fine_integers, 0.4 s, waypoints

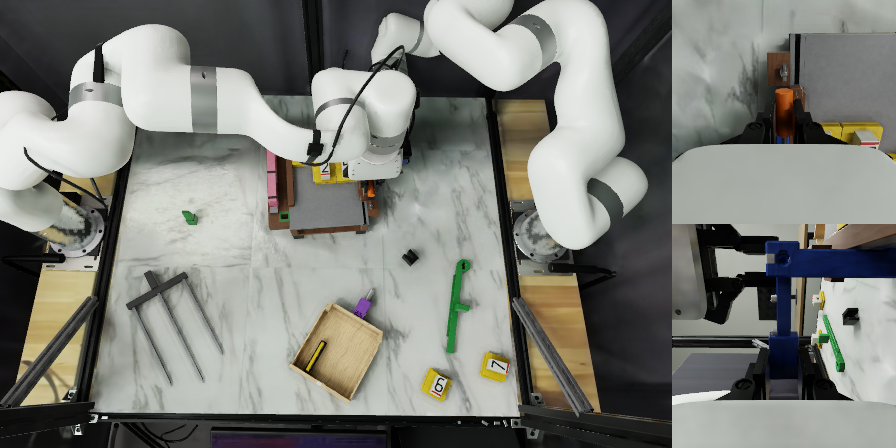R 144 -204 132, -100 -9 0, 0 1 -100, 22. L 72 -133 142, -1 0 -100, -8 100 0, 15. Camera -317 -66 991, 33 1 -94, 1 -100 0
14449,-20361,13195,-11569,-12838,12717,2187,7193,-13267,14190,1324,-31338,-17,1495

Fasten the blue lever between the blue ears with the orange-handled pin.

14446,-20365,13192,-11569,-12838,12717,1820,7918,-13210,14186,1406,-31356,-10,1224
